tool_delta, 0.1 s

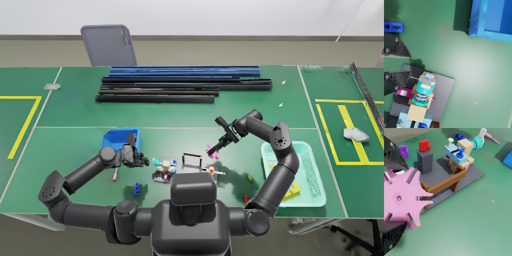R 114 1223 614, -56 81 -17, 58 53 62, 80. L -275 1209 531, 13 96 23, 98 -17 14, 22. Camera 1384, 0 84 54, 100 1 0

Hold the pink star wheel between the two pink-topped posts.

R536451513519510504459 L496565478494505496499
